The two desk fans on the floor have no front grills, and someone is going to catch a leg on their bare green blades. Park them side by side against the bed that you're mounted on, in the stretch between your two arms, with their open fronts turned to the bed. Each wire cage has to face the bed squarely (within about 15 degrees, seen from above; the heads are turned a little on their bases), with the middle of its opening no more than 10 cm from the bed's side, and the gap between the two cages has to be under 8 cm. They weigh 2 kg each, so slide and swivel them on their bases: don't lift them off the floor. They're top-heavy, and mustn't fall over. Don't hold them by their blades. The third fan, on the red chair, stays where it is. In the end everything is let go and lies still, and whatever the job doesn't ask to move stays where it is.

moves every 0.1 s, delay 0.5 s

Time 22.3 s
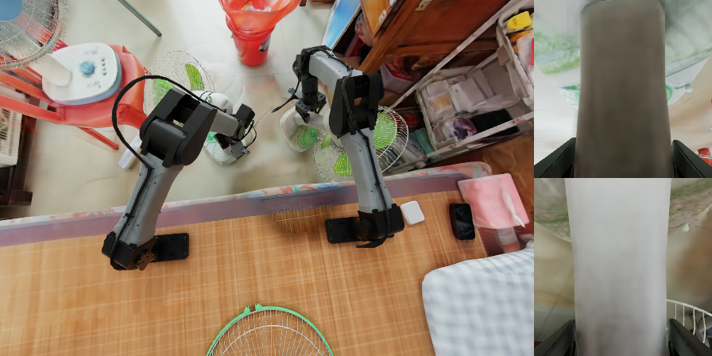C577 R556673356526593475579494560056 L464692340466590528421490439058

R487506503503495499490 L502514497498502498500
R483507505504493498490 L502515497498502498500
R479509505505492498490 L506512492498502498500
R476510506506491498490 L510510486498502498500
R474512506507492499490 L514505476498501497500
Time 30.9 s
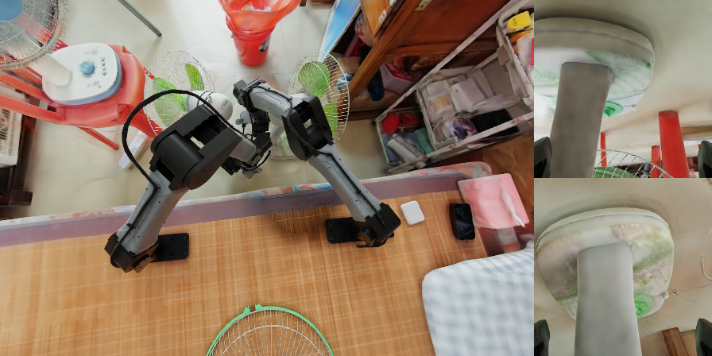C577 R507685351526596507510490599092 L472687317460587530435496424092

R493469549528518506500 L528503510512485475500
R498457548528517503500 L528502511511486476500
R500447547528515502500 L526502509510487478500
R501438544527513501500 L525501508509489480500
R502428541525512502500 L523502507509489482500
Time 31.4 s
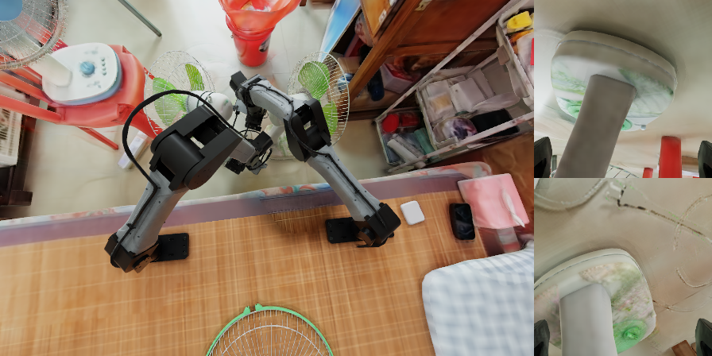C577 R501683360515597519532477592092 L478689319474590535446516418092

R499437535521509504500 L516503503506493487500
R501436531518509504500 L515503503506493487500
R505436529517509504500 L515503503506492486500
R506445525515508503500 L513502503505493488500
R509439521513508504500 L515502503505493487500
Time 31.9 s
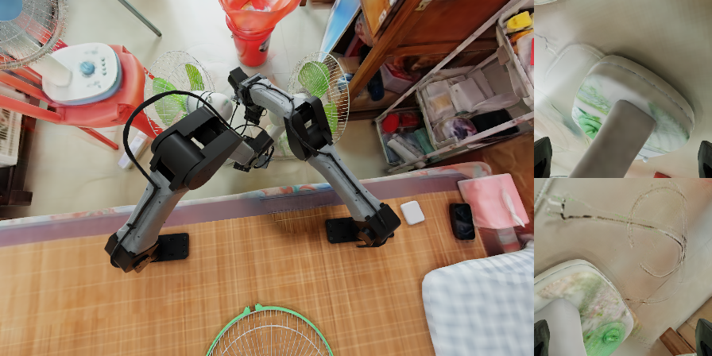C577 R503677368521591536543459580092 L485690323489590543465537414092

R510434519512508505500 L516502504506492486500
R512429517511508506500 L518502505507491484500
R509437517511507505500 L515502503506493487500
R512439512509506506500 L516501504506493486500
R514441506506506507500 L517500505507492485500
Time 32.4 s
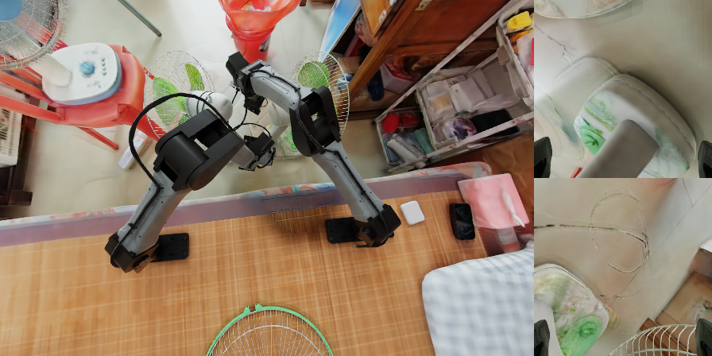C577 R504663373524587544548450573092 L489690325497588548477546414092

R517439502504506508500 L518499506508491483500
R510444507506506509500 L515499504507493486500
R511443504505505510500 L516498505507493485500
R512446498503505510500 L517497506508493484500
R516445492500505511500 L518497507508492483500
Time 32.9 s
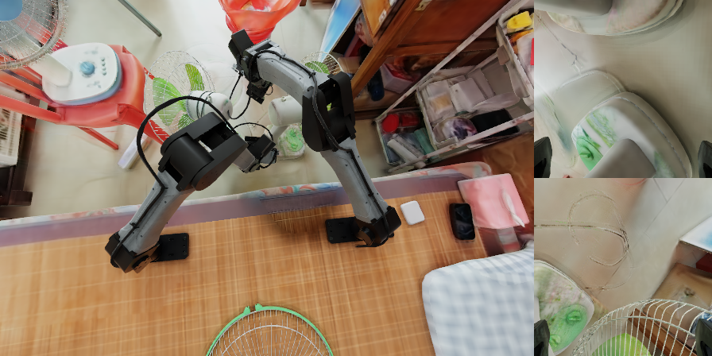C577 R509648374524586546552449569092 L493691326505585553491553416092

R512451497502505510500 L515497505507493486500
R513450496502505511500 L516496505507493485500
R515451491501505512500 L517494507508492484500
R518450486499505512500 L518494509510491482500
R514454491501505511500 L515493508508493485500
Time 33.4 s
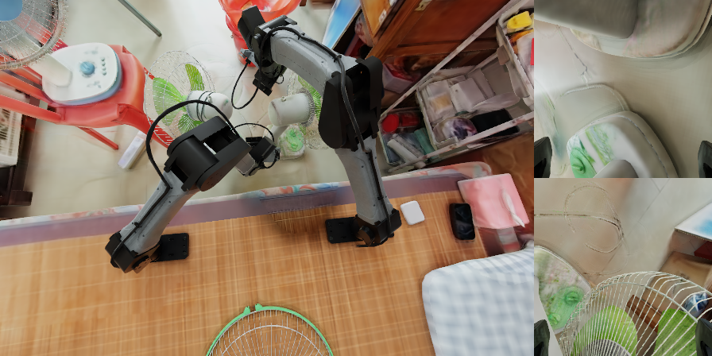C577 R515635372521588542557454568092 L497692328512580559506559420092

R514453492502505511500 L516491510509492485500
R516456487501505512500 L517488512510492483500
R521455482499506512500 L519488513511491482500
R517459488501505511500 L516489511510492484500
R518458489502506511500 L516487512510492484500
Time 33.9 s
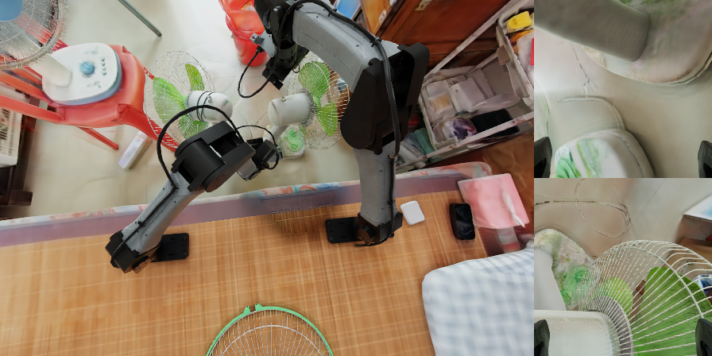C577 R523622367514592535564464568092 L501694328518574565520561424092

R519460486502506511500 L517485514511491483500
R523460481501507511500 L518485515512491481500
R518463487502506509500 L516486512511492484500
R520464490504506508500 L514486511510493484500
R519468491504506507500 L513484512510493484500
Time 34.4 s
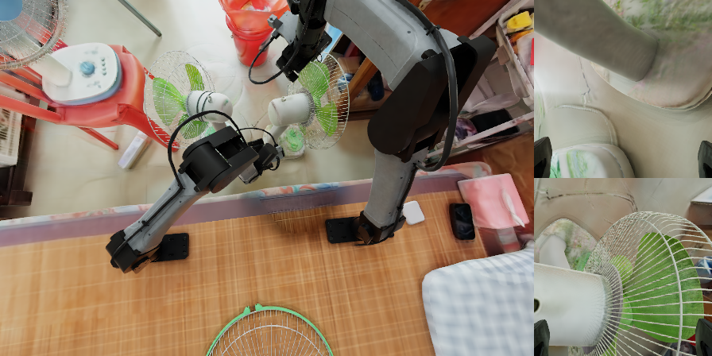C577 R531611361507595530570474567092 L504694329522568570534562429092

R521472490503506506500 L514484513510493484500
R520471493504506506500 L513484512509493485500
R517473495505505505500 L512485510509494487500
R511477497505504504500 L510485508508495489500
R506481499505503503500 L510485509509494486500
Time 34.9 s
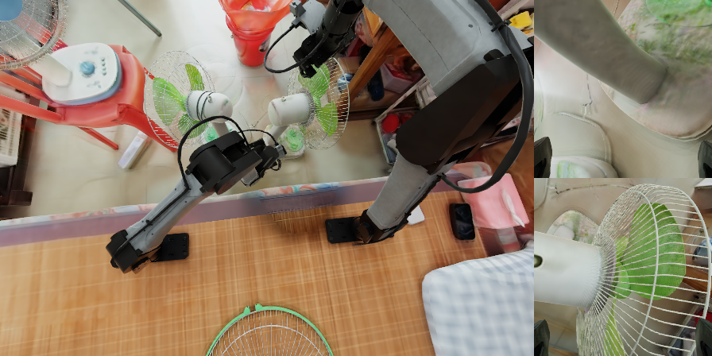C577 R539602354501596527575482563092 L507694331525559577547561437092

R502484502505502503500 L511485511509493484500
R501485503506502503500 L512485512510493483500
R501485504506502503500 L512484511510493484500
R501484504506502503500 L511483511510493484500
R501483506507502503500 L511483511510493483500
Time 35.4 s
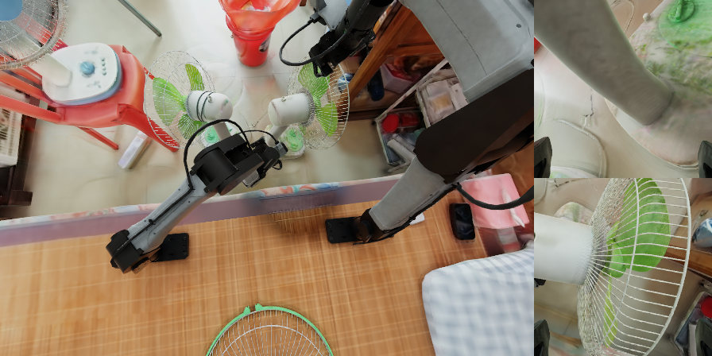C577 R547597350500597525579485560092 L509693333527552581557559443092

R500484505507502502500 L510483511509494484500
R499488505505501502500 L507484508508495488500
R499495504503501501500 L505485506506496491500
R499501503 L505485505505497493500
R499502503 L505486504505498493500
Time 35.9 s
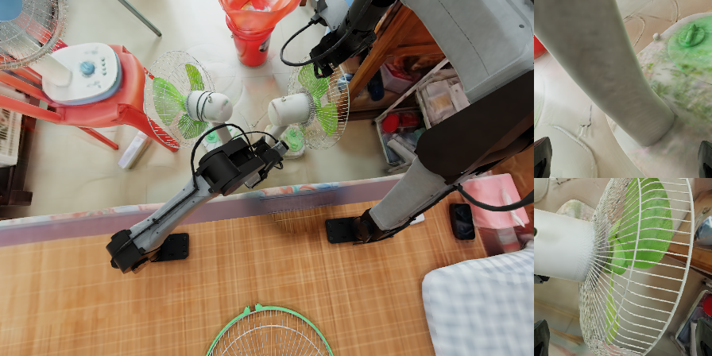C577 R547597350499597524579486559092 L512693336528543586567555450092

R500502502 L505487503505498494500
R500502501 L505487504505498494500
R500502501 L504489503504499495500
R500502501 L503492502503499496500
R500502501 L500496501
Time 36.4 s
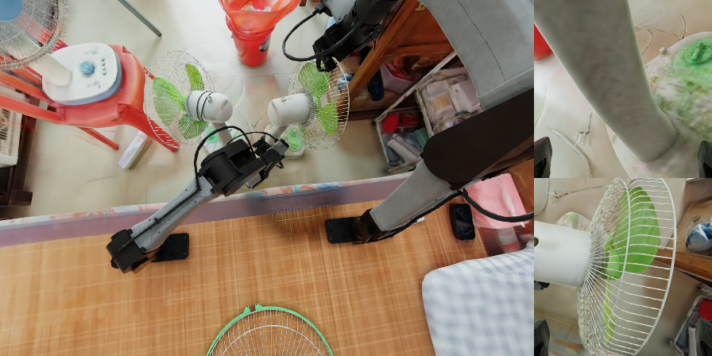C577 R547593350497595530580484558092 L512693337528539588572552454092

R500502501
R500502501
R500502501 L499502499
R500502501 L499503499
R500502501 L499502499
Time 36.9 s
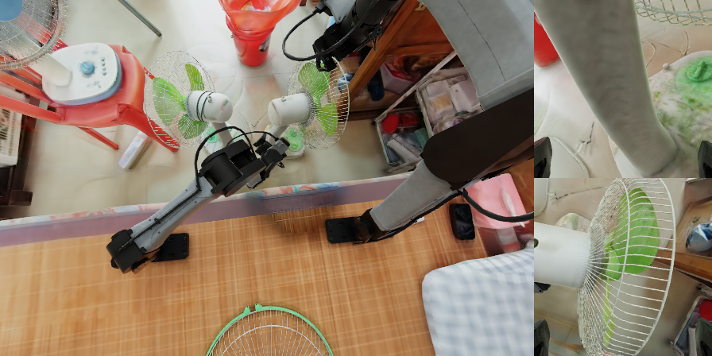C577 R547593351497595530580484557092 L514689338528533590576550458092

R500502500 L500502499
R500502500
hold
hold
hold
hold
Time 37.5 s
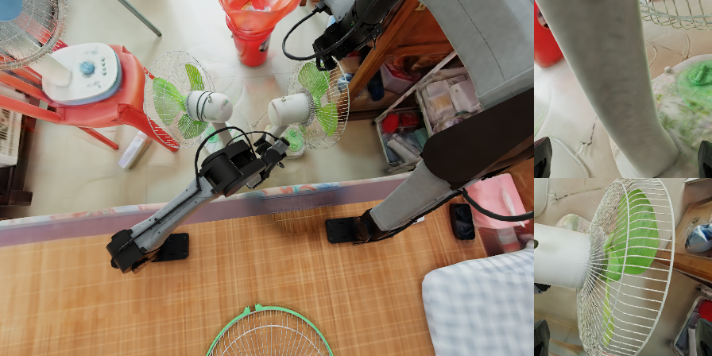C577 R547593351497595530580484557092 L514689338528532590576549458092

L502500506502499496500
L504500513504497491500
L507498520507495487500
L506495523508494484500
L505491522508494485500
L502490518507495487500
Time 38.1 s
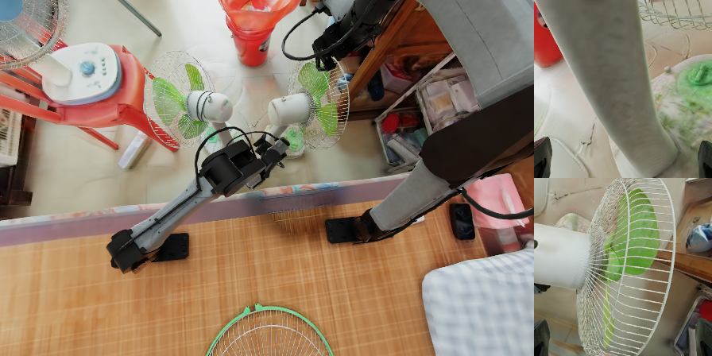C577 R547593351497595530580484557092 L514689338528532590576549458092

L499490517506495489500
L498491516506495490500
L498492516505495490500
L498492515505495491500
L498493514505496491500
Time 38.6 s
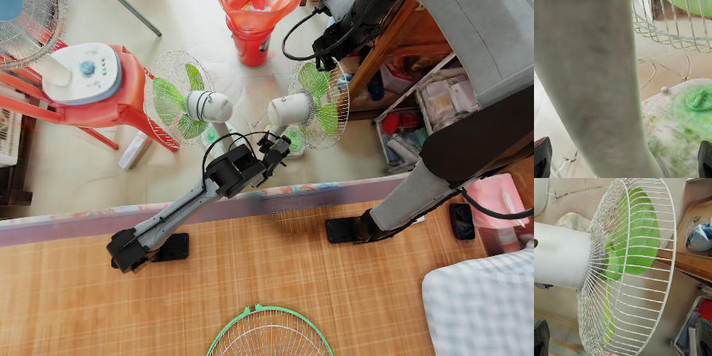C577 R547593351497596529580485557092 L518691343529523593584541464092

L498493514505496492500
L497494511504497494500
L495494509503497496500
L495493507502498497460
L496493507502498497460
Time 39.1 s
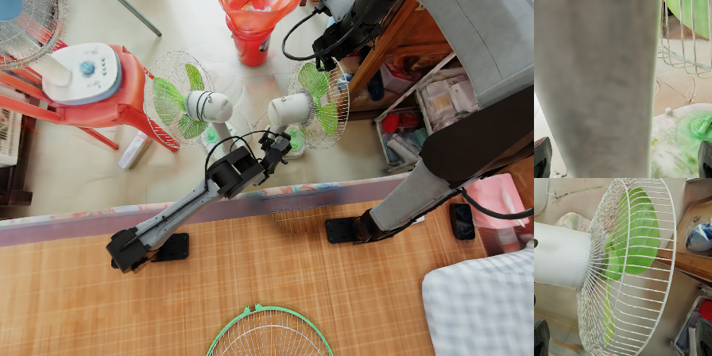C577 R547593351497596529580485557092 L519690346527515595589534469092

L496493507502498497460
L498494506501499498460
L499494505501500498460
L499494505501500498460
L499494505
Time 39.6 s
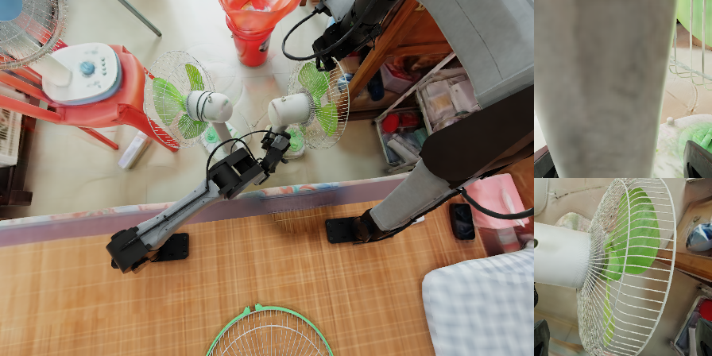C577 R547593351497596529580485557092 L519690348525511596591531472066

L498494505
L498494505
L498494505
L499494504
L499495503
L500495502
L500495502
L500495502
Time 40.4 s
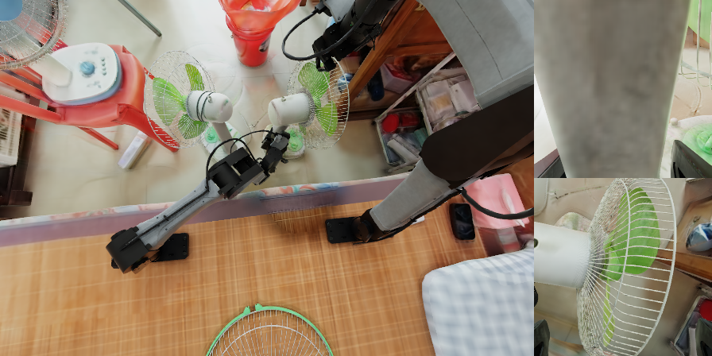C577 R547593351497596529580485557092 L519690348525511596591531473059

L500495502
L500495502
L500495502
L500495502
L500496502
L500496502
L500496502
L500493501499500498490
L500490500498500497490
L500489499498500497490
L502488500
L504487500
L505487500
L506489501
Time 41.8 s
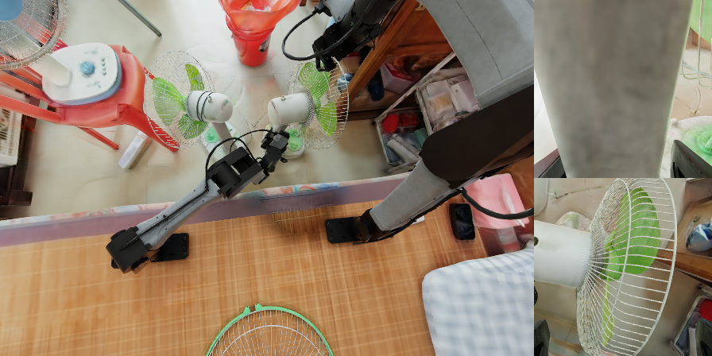C577 R547593351497596529580485557092 L518690349526512596591530472058

L506490501
L506490501
L506491501
L506491501
L506491501
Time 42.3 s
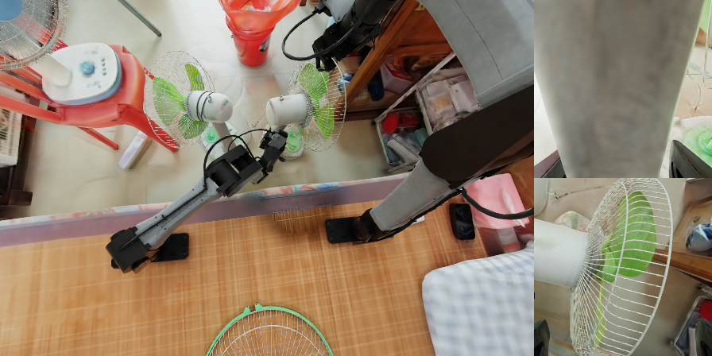C577 R547593351497596529580485557092 L517691349526514596591529471057

L506491501
L506491501
L506491501
L506491501
L506492501
L505492501
L505492501
L505492501
L505492501
L505492501
L505493501
L505493501
L505493501
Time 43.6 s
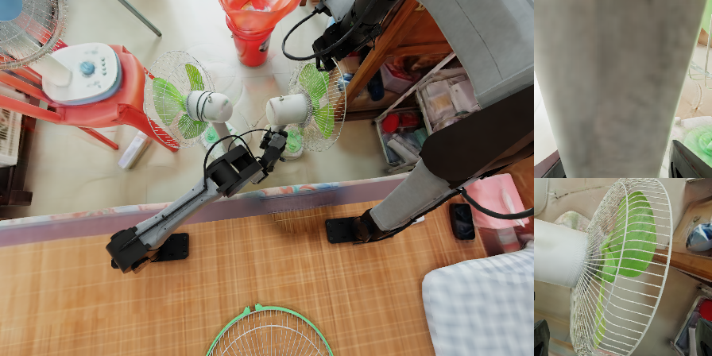C577 R547593351497596529580485557092 L517691349525514596592528472056

L505493501
L504493501
L504493502
L503493502
L503493502
L503493502
L503493502
L503494502
L503494501
L503494502
L503494502
L503494502
L503494501
L503494501
L503494502
L502494502
L502494502
L503494501
L503495501501502499490
L504495500501504499490
L504495500501506499490
L505495498501510499490
L506496495501513499490
L508496492501517498490
L508496489501519497490
L510496486502521497490
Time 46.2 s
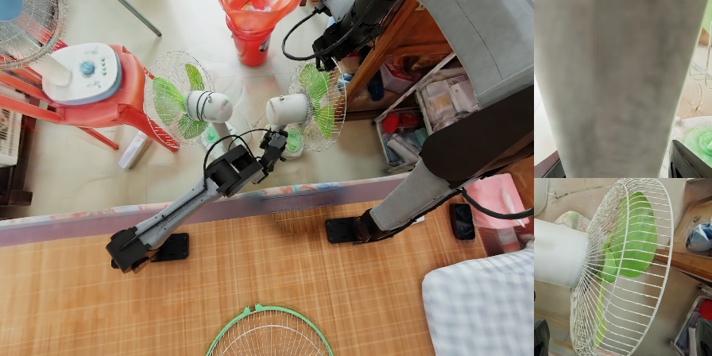C577 R547593351497596529580485557092 L517690349525514596592528472056

L513495483502523497490
L516495481502525496490
L517495480502526496490
L518495478502527495490
L519495476502528495490
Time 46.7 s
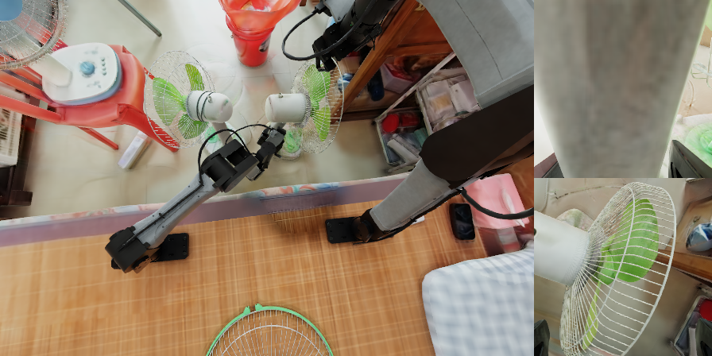C577 R547593351497596529580485557092 L516690351536517592587529461056

L519495474502529495490
L519495472501529495490
L519495471501528495490
L518496471501527495490
L517495472500525494490
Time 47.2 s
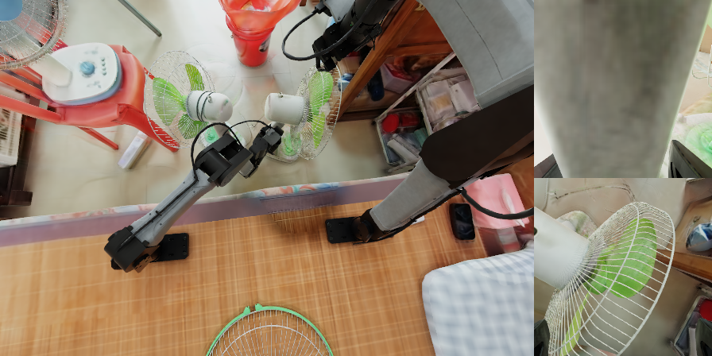C577 R547593351497596529580485557092 L517691352553518583578529445056

L516495473500523494490
L515495474500520494490
L515495475500518494490
L514495477500515494490
L513495478500513494490
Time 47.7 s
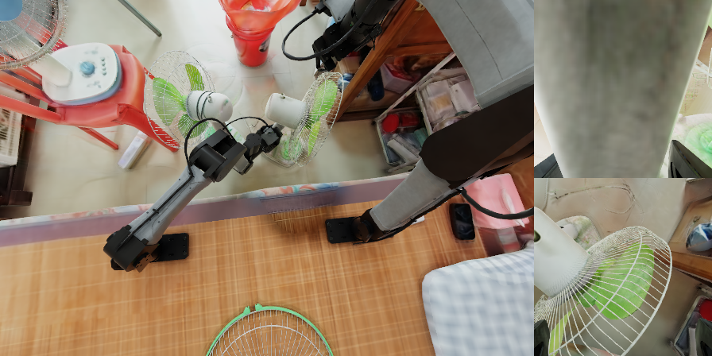C577 R547593351497596529580485557092 L519691350569518570565528429056

L513495479500512494490
L513495479500511494490
L512495480500511494490
L511495482500510495490
L509495484500508495490
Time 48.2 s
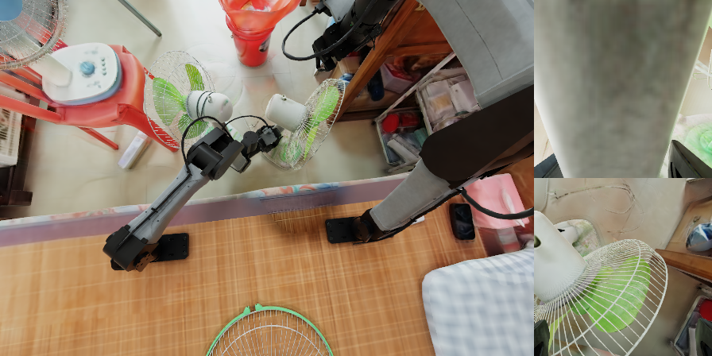C577 R547593351497596529580485557092 L520691349576518563557528423056

L507495487500506495490
L504495490501503496490
L502495494501502496490
L501495497501500496490
L500495499502499497490
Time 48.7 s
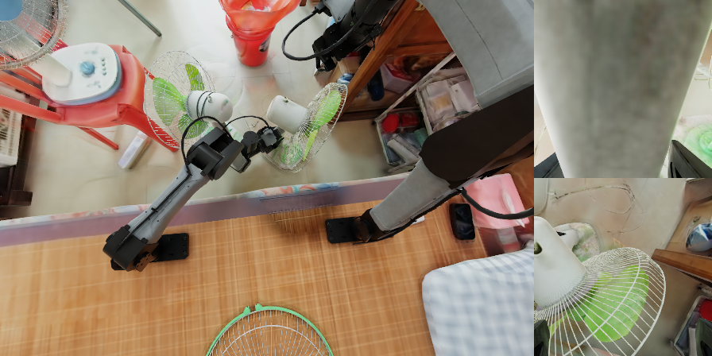C577 R547593351497596529580485557092 L522690347579517558553527420055

L499495500502499497490
L499494501502499497490
L499494501502499497490
L499494501502499497490
L499494501502499497490
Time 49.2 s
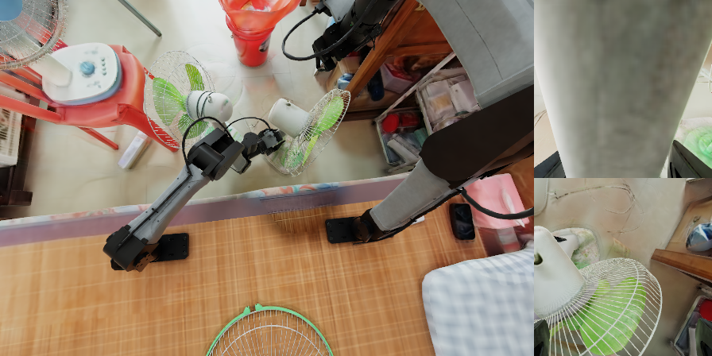C577 R547593351497596529580485557092 L524690344582517554549526417055

L499494501502499497490
L499494501502499497490
L499494501502499497490
L499494500502500497490
L500494500502501498490
L500494498502503498490
L501494497503506498490
L503494494503510498490
L504494492503514498490
L505494489503519498490
L507494487503522498490
L508494486503524498490
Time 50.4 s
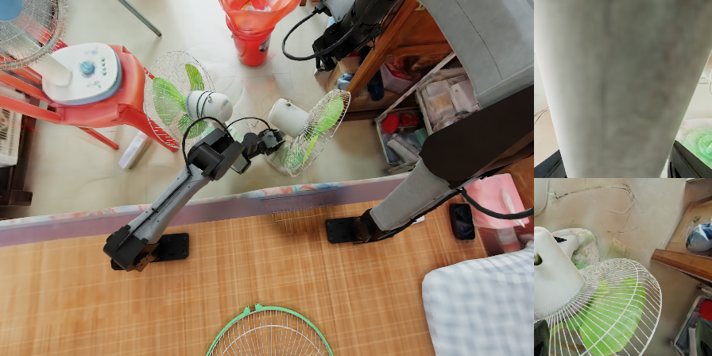C577 R547593351497596529580485557092 L524690344583517554549525417055

L510494486503525498490
L510494485503526498490
L510494484503526499490
L509494483503526499490
L508494483503526499490
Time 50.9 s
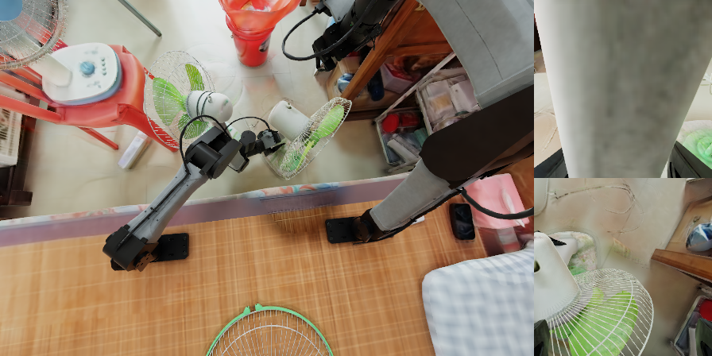C577 R547593351497596529580485557092 L525690341590516542538523410055

L507495483503526499490
L506495484503527498490
L504495484504527498490
L503495484504526498490
L500495487504521499490
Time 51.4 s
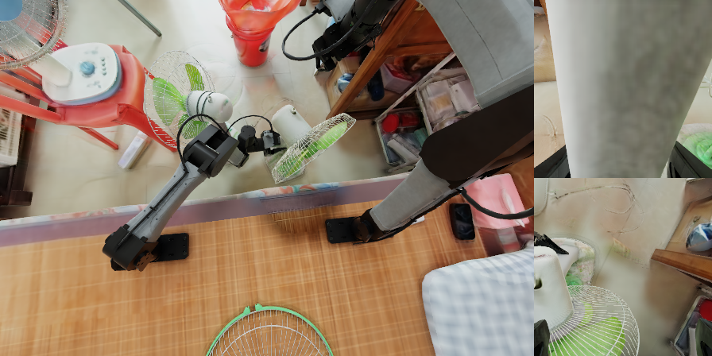C577 R547593351497596529580485557092 L529690336597514518515522404055

L498495487503519499490
L498495488503518498490
L498494489503518498490
L499495488503518498490
L498496487502518497490
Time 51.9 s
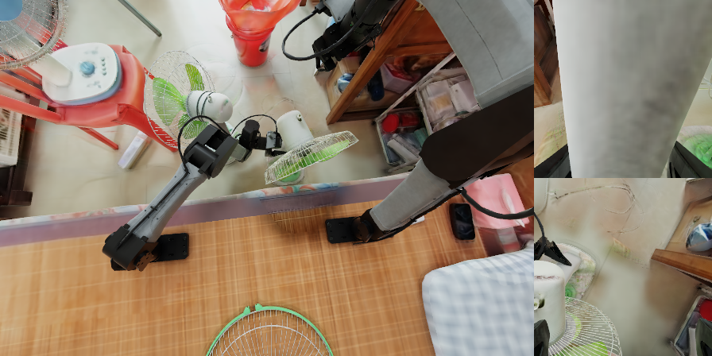C577 R547593351497596529580485557092 L533690330599513494491522403055

L497496487502516497490
L496498486502515497490
L495500485502515496490
L494500487501513497490
L494501487500512497490
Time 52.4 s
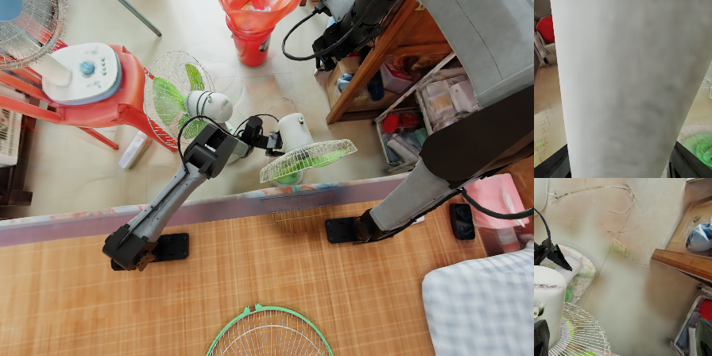C577 R547593351497596529580485557092 L535690328597514483480522405055

L493500488500511497490
L493500487500511497490
L492500488500510497490
L492500488501510497490
L493500488501510497490
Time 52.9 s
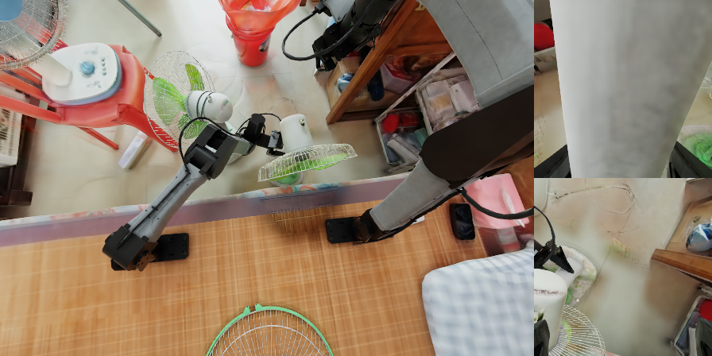C577 R547593351497596529580485557092 L536689327596514477474524406055

L493500489500509497490
L493500491500507497490
L493500493500505498490
L495501494500504499490
L497502495
